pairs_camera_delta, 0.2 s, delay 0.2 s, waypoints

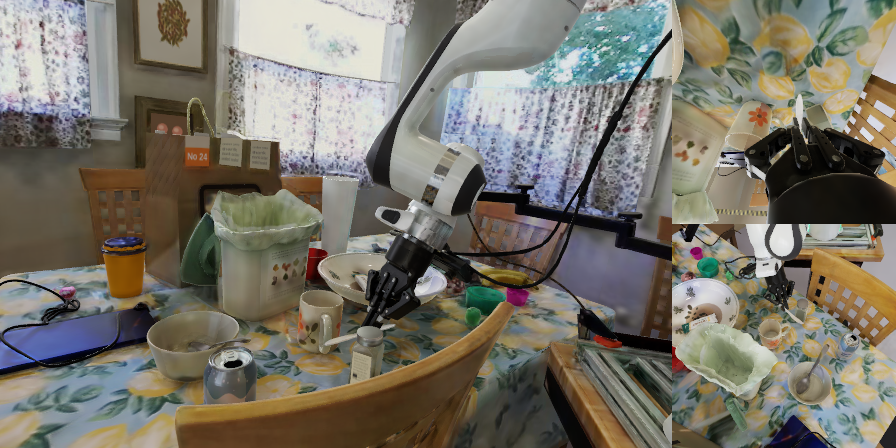R 64 178 701, -48 88 2, 45 26 -86, 13. Camera 408, 8 -97 -22

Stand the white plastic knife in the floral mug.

position x=+3 y=-6 z=-6 rotation rx=-1.3 ry=+0.3 rz=-0.6 grip=-12
